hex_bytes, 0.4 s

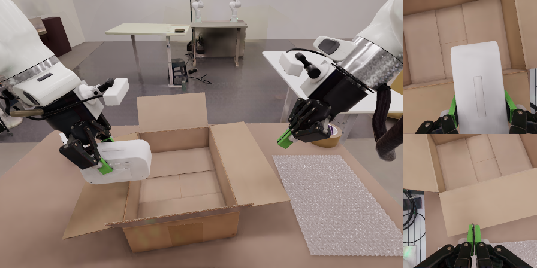R 180 280 363, -50 87 5, 10 0 99, 0. L -203 307 340, 34 94 4, 10 0 -99, 61. Camera 501, -1 58 81, 100 1 0

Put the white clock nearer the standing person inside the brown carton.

800800800800800800FE9B607C5B6581F7F0795C1B
